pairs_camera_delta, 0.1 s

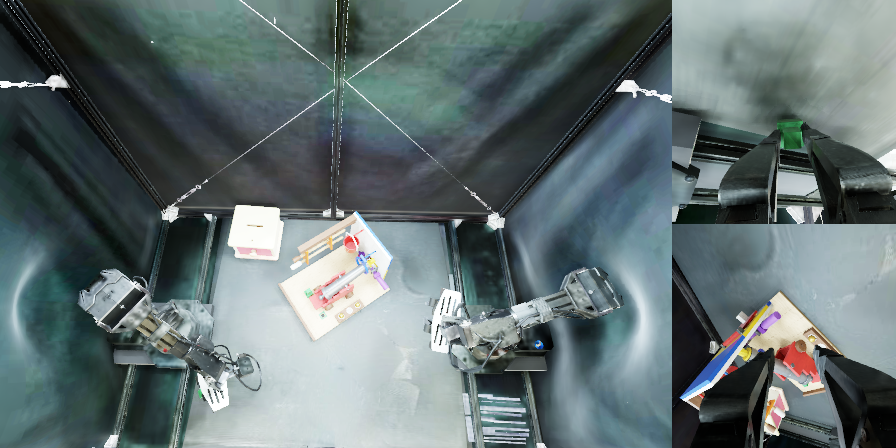R 247 235 1022, -13 2 99, -24 97 -5, 30. L -377 483 1109, -32 55 77, 45 80 -39, 15. Camera 1248, 2 -44 -90

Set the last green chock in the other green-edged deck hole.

R: position x=+0 y=+0 z=+0 rotation rx=+0.0 ry=+0.1 rz=+0.1 grip=+1 | L: position x=+0 y=+0 z=+0 rotation rx=+0.1 ry=+0.0 rz=+0.0 grip=-15
